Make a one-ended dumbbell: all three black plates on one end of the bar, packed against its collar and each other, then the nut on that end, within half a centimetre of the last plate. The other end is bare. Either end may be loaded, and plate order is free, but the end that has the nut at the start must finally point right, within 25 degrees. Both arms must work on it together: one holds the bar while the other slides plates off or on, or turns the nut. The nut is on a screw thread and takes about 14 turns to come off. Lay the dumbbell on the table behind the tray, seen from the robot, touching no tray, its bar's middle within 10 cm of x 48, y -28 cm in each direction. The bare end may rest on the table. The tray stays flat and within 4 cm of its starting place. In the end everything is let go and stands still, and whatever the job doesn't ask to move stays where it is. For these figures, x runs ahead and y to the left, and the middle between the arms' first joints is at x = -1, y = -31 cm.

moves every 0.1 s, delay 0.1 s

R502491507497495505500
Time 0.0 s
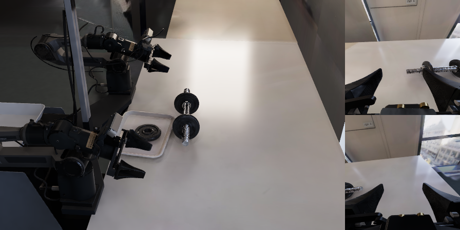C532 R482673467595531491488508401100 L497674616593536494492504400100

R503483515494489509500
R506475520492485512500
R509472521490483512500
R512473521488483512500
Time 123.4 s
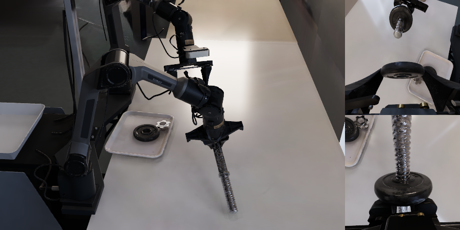C532 R531688504514589543598481509022 L516669553512587451404498473094

R473510510505495512490 L500500492503506501490
R473510510505496512490 L501500493503506501490
R473510510505496512490 L500501494503506502490
R473508510506496511490 L499502497503505502490
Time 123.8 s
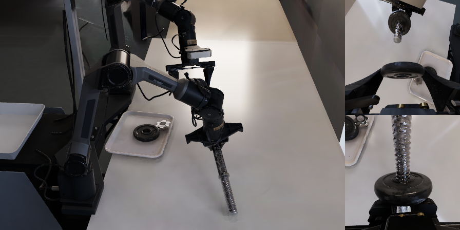C532 R531689504513590543598481509022 L518668550509587452403498477094

R472507510506495511490 L497503498503503501490
R472506510505495512490 L497503499502502501490
R472506509505495512490 L497503500
R472506509505496512490 L497502500
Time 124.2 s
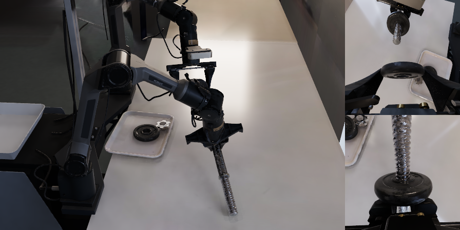C532 R531689504514589543598481509022 L518668550508588453402498479094

R474505508505496511490 L497502499
R477504507504496510490 L498502500
R482502505503496507490 L498502500
R486501504502498506490
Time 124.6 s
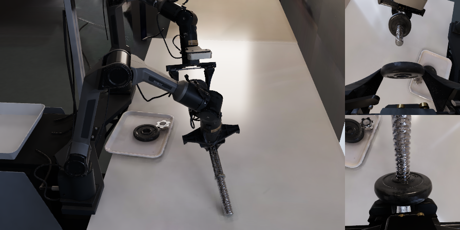C532 R528690505509589545598485511022 L517669550507588454402497480094

R489501503502499505490
R491501502502500505490
R494501502501501504490
R495502501501501503490
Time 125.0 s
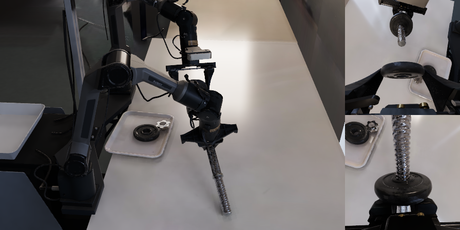C532 R526690506506588547598487513022 L517669550507588454402497480094

R497502501
R498502500
R498502500
R499502500
R499502500 L503499487501500500490
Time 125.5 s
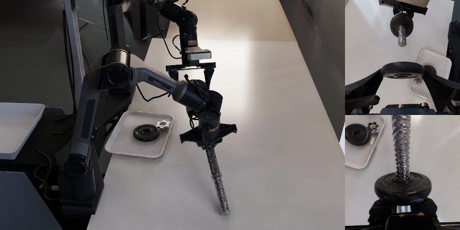C532 R525690506505588547598488512022 L517669550507588454402497480094

L505498474502499500490
L506499467502498500490
L506499467502498500490
L504500479
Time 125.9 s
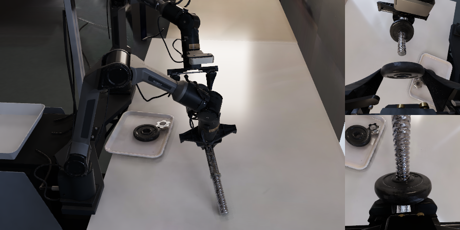C532 R525690506505588547599489512022 L518669542507589456402498480094

L504502485
L505504487
L506504486
L506504487
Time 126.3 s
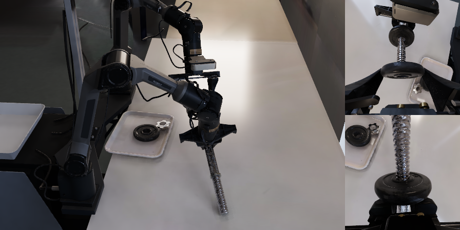C532 R525690506505588547599489512022 L519671535506590458402497479094

L504501491
L505500492
L506499491
L507499491
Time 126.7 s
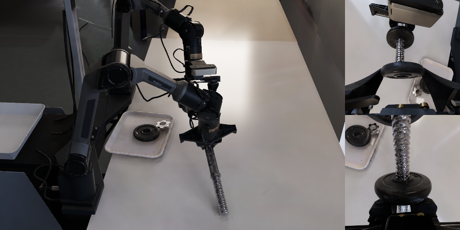C532 R525690506505588547599489512022 L519673533505591459402496480094

L507499490498499498490
L506500488498499498490
L505499487498499498490
L503498490498500498490
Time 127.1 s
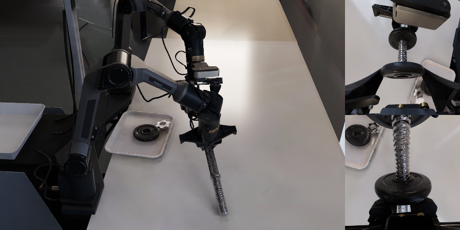C532 R525691506504588547599489512022 L521674531505591459402496479094

L503497494
L502496496498500498490
L502496497498500498490
L502496497498500498490
L502496497
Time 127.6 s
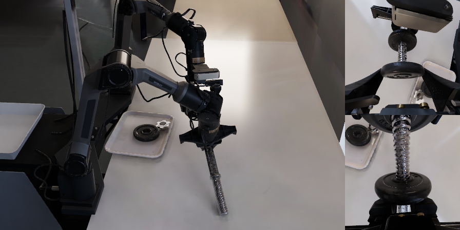C532 R525691506504588547599489512022 L521674530506591459402496479094

L502496498
L502497498
L502500494
L503503489
L503502490499499499514
L503501493499499499507
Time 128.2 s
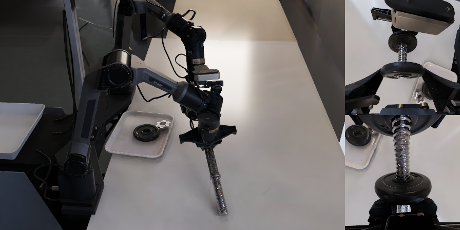C532 R525690506504588547599489512022 L521675528506590458402497479094

L502499497500499499505
R501496499 L498508503502500502500
R503493498 L495515507504500504500
R503491500 L495517508505500505500
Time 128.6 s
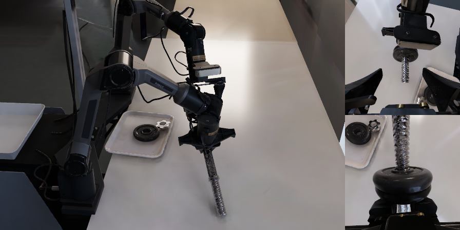C532 R524693506502589546599492512022 L523670525511588453402501478099

R503491501 L495516507505500505500
R503492501 L495515507504500504500
R503493501 L492507519504501503500
R503494500 L491495530503501502500
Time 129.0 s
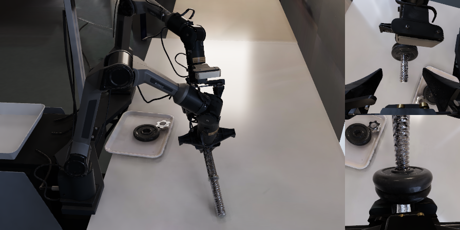C532 R524692506502588547599492511022 L522674527508590456402498478099

R503495500 L494490526
R503496499 L495482528
R503497499 L494480531
R502499499 L494485525
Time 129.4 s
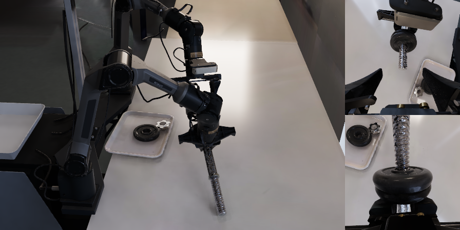C532 R524691506503588547599491511022 L519670537507590458402498478099

L484498517503505500500
L473511511507509500500
L474513508507509500500
L471515508509511499500
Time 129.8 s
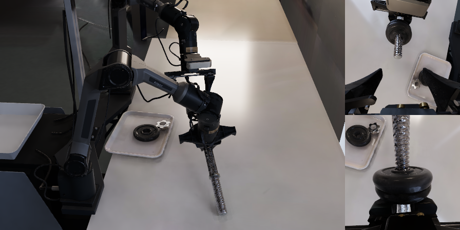C532 R525691506503588547599490511022 L513672541504592462401497484099

L469516509510513498500
L474513509509511498500
L472515509509512498500
L470516509510513498500
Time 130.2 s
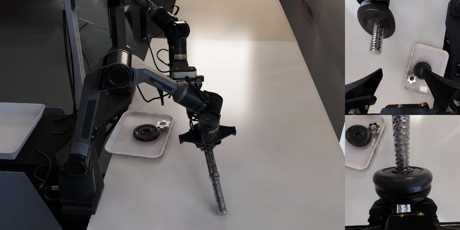C532 R525691506503588547599490511022 L503678543500596471400499496099

L474514508508511498500
L474515508509511498500
L471516509509512498500
L476513508508510498500
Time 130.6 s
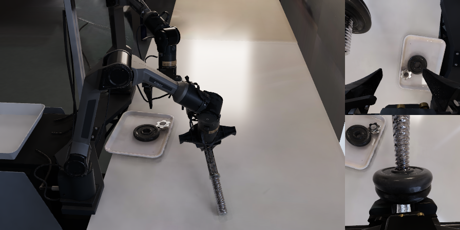C532 R525691506503588547599490511022 L493684546496598482400498509099

L477516507508510497500
L478517506508510497500
L479517506508510497500
L485517504507508497500
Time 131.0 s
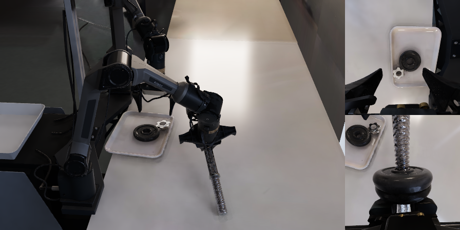C532 R525691506503588547599490511022 L484689549496600492402497521099

L490516503505506498500
L494516502504505498500
L496514501504504498500
L497511501503504498500
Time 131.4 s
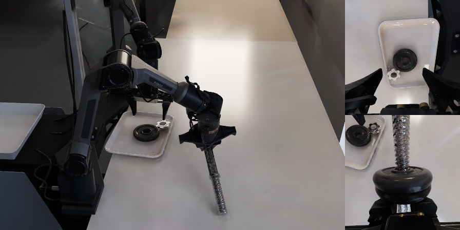C532 R525691506503588547599490511022 L480694550496600498404497527099

L498510501503503498500
L498509501502503498500
L498509501502503498500
L498509501502503498500
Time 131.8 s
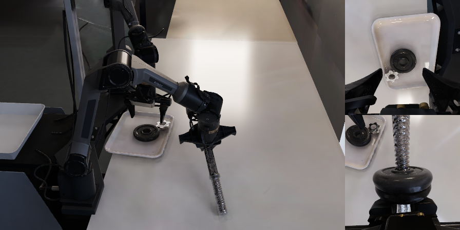C532 R525691506503588547599490511022 L478696550497600501404497529099

L500507500502503498500
L501505500
L502503500
L503502499
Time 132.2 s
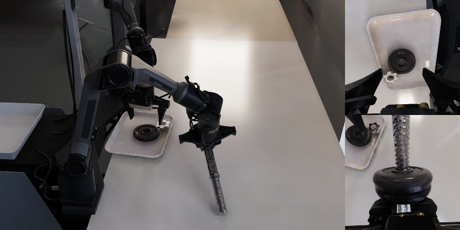C532 R525691506503588547599490511022 L477698550497600502405497531099

L503502499
L503502500
L502501499
hold
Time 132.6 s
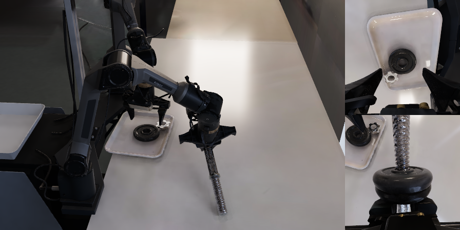C532 R525691506503588547599490511022 L478698550498600502405497532099

hold
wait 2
L499510500
L499519499
L499524499
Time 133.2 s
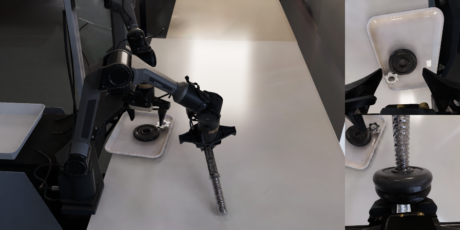C532 R525691506503588547599490511022 L478701550499600503405498532099

L499523499
L499520499
L499517499
L500516499
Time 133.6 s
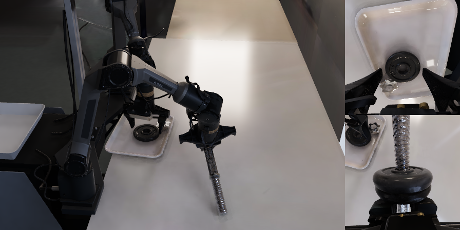C532 R525691506503588547599490511022 L477707550499600503405498532099

L500516500
L500511500
L499505500
L499505500
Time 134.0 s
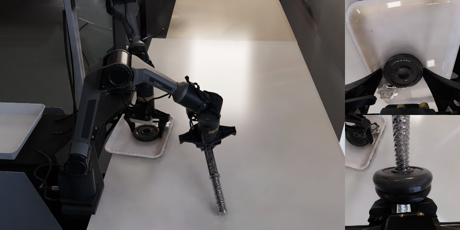C532 R525691506503588547599490511022 L478711550499600503405498532099

L500505500
L500504500500500501476
L500504500500500501476
L500504500500500501482
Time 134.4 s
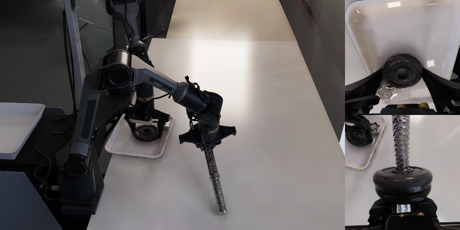C532 R525691506503588547599490511022 L477711550499600503405498532094

L499504500499500501482
L499504500500500501482
L495501497
L491499494
L496482495498499497490
L500466497496497493490
L508459497491495488490
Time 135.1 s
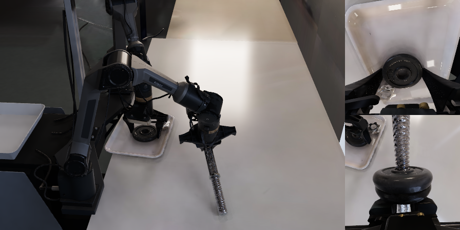C532 R525691506503588547599490511022 L476709549501600502405500531094

L514458499488493485490
L516464499485492485490
L517468498483492486490
L518470494479493487490
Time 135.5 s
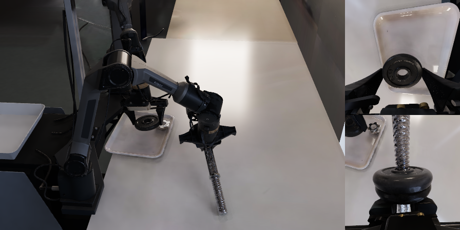C532 R525691506503588547599490511022 L480700552516598493404518522094

L519471492478493487490
L520472491476493489490
L521473490475493490490
L522474490474493492490
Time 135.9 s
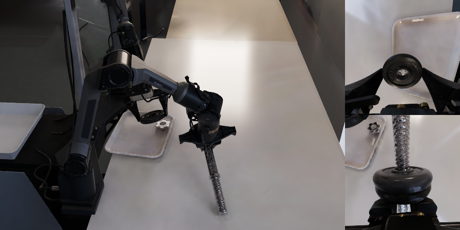C532 R525691506503588547599490511022 L485695553529593476406531510094

L523473490473493493490
L523473490473494494490
L523472489472495495490
L524470488471496496490
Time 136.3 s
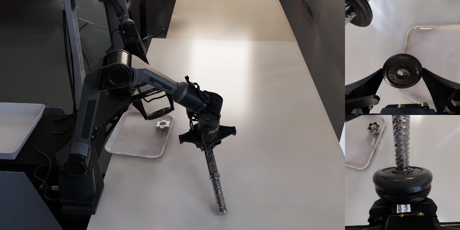C532 R525691506503588547599490511022 L491692554536584459407536493094

L524468488470496497490
L524467488471497499490
L522466488471499500490
L520466488472501501490
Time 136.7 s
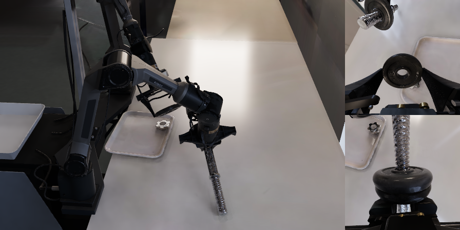C532 R525691506503588547599490511022 L498689555539572443408532478094

L519467488473502502490
L522468489475502504490
L523468491476503505490
L524466492477505505490
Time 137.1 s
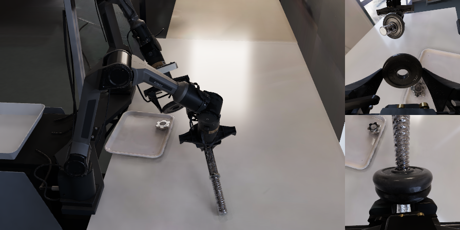C532 R525691506503588547599490511022 L504686555534561428406519472094

L524464491479506504490
L521464491482505503490
L518467492485505502490
L516470493488504502490
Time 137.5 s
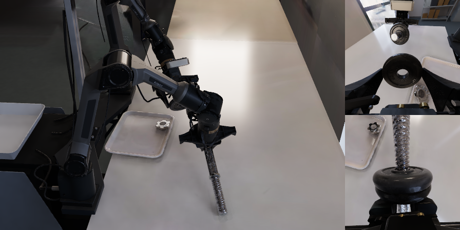C532 R525691506503588547599490511022 L509682554526553419404507473094

L515472493489504501490
L514473494490504500490
L513473494490503500490
L513473495491503500490
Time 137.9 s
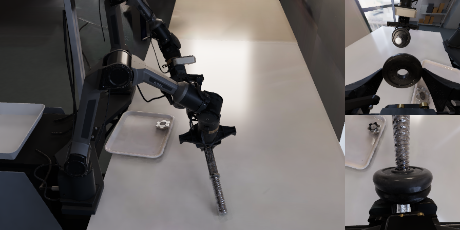C532 R525691506503588547599490511022 L512680554521551416403500476094

L513473495491503500490
L511475495492502498490
L509476494492501497490
L507478494493501497490
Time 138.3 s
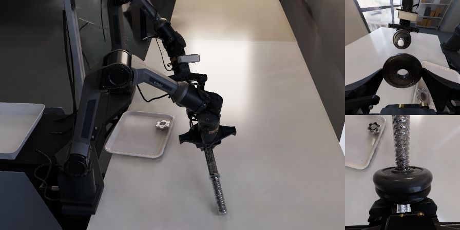C532 R525691506503588547599490511022 L514679555518549415403497478094

L507478494493501496490
L507478495493500496490
L507478495493500496490
L506480495495500496490
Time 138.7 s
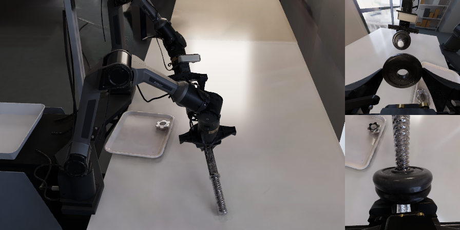C532 R525691506503588547599490511022 L514677554517547414402497479094

L505485497496500497490
L503490498498500498490
L501495499
L501498500
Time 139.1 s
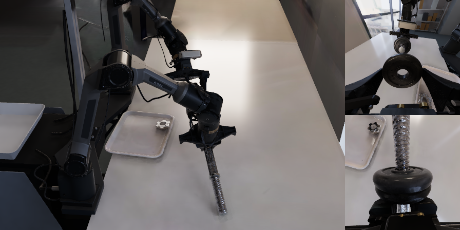C532 R525691506503588547599490511022 L516674553518544412402499479094

hold
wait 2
L501506502498500500490
L501511503497501499490
L501514504497502499490
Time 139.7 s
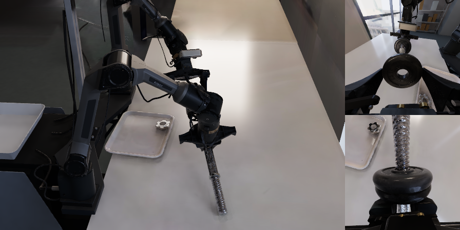C532 R525691506503588547599490511022 L517673553519542411402499479094

L499517504498502501490
L497516504498503502490
L496515503498503502490
L496514503497502501490
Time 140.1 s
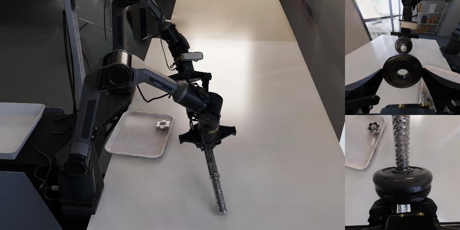C532 R525691506503588547599490511022 L518677554517540410402500481094

L496514502497502501490
L495512502
L494509501
L493507501
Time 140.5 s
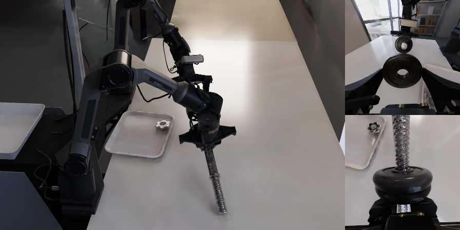C532 R525691506503588547599490511022 L518679555517538409402500482094

L493506500
L493506500
L493506500500501503490
L495505501
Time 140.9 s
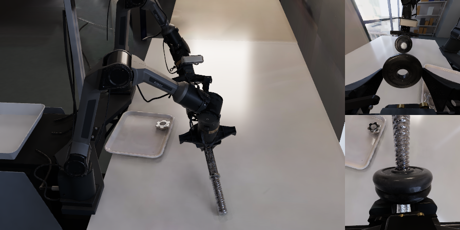C532 R525691506503588547599490511022 L517679555516537409402499482094

L497503500
L498502500
L498501500
hold
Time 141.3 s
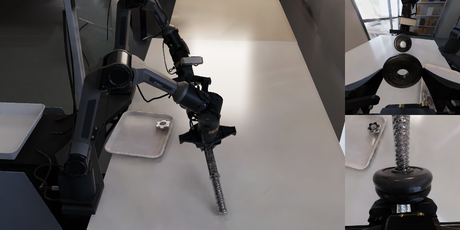C532 R525691506503588547599490511022 L517680555516537409402498482094

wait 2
L501493489
L503485478
L505479469
L510474466
L513474467500498498490
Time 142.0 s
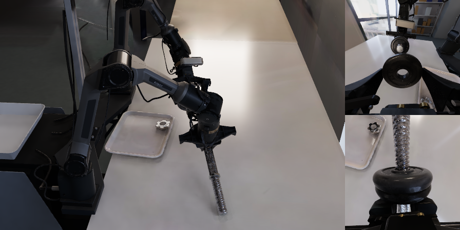C532 R525691506503588547599490511022 L516677548513538408401496485094

L514476469501497498490
L513482478501497498490
L512489482500497498490
L512494483500497497490
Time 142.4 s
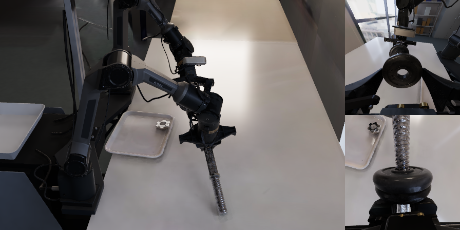C532 R525691506503588547599490511022 L517673539511539409401496486094

L513498483500496497490
L513500484500496498490
L511499489500497498490
L511497490500497497490
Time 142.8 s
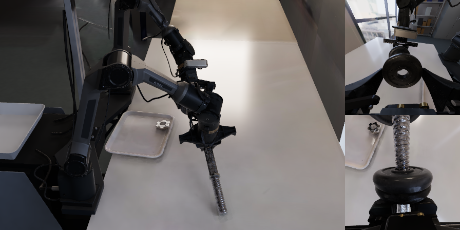C532 R525691506503588547599490511022 L518674534512539409401496485094

L511497490500497497490
L512497490500497497490
L511497490500497497490
R499500502 L510497489500498497490
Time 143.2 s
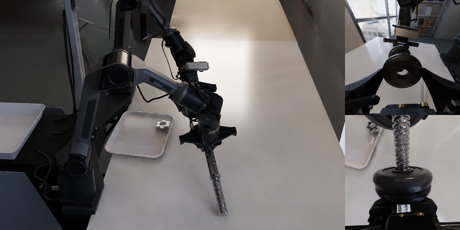C532 R525691505504589546599489511022 L519675533513539409401496484094

R498499504 L509497488500498497490
R497499505 L508497490500498497490
R497499506 L508496492500498497490
R497499506 L507495493500498497490
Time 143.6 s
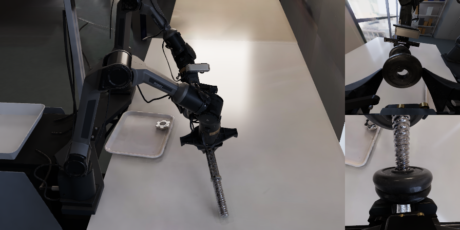C532 R526692503505589545599489510022 L520676531514539409401496484094

R496499507 L506495493
R496498507 L506495493
R496498507 L506495493
R496498507 L506495493
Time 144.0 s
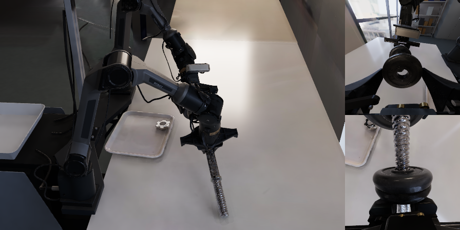C532 R526692503505589545599489510022 L520676531514539409401497484094

R496498507 L506495493
R496498507 L505492502
R496499507 L503488511
R496499507 L502487519
R497499505 L500487526
L498494529
R502500494 L496502531
